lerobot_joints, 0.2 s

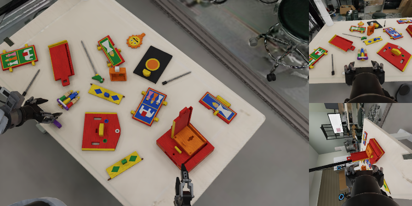R joints 13 77 -110 108 -158 35 -57, 371 167 157, 59 75 -29, -31 -12 -94, 79. L joints 109 -55 -76 -81 -28 20 37, 221 672 43, 65 7 -75, 11 -99 0, 77. Camera 106 -6 1335, 28 31 -91, 74 -67 0
{"right_j1.pos": 13.4, "right_j2.pos": 77.3, "right_j3.pos": -110.5, "right_j4.pos": 107.8, "right_j5.pos": -157.6, "right_j6.pos": 34.9, "right_j7.pos": -57.0, "right_grip.pos": 88, "left_j1.pos": 108.9, "left_j2.pos": -55.2, "left_j3.pos": -75.9, "left_j4.pos": -81.0, "left_j5.pos": -27.8, "left_j6.pos": 19.8, "left_j7.pos": 36.7, "left_grip.pos": 86}

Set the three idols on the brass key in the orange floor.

{"right_j1.pos": 13.3, "right_j2.pos": 77.3, "right_j3.pos": -110.5, "right_j4.pos": 107.9, "right_j5.pos": -157.5, "right_j6.pos": 35.0, "right_j7.pos": -57.1, "right_grip.pos": 86, "left_j1.pos": 106.5, "left_j2.pos": -53.9, "left_j3.pos": -73.8, "left_j4.pos": -78.6, "left_j5.pos": -27.4, "left_j6.pos": 19.1, "left_j7.pos": 36.5, "left_grip.pos": 86}
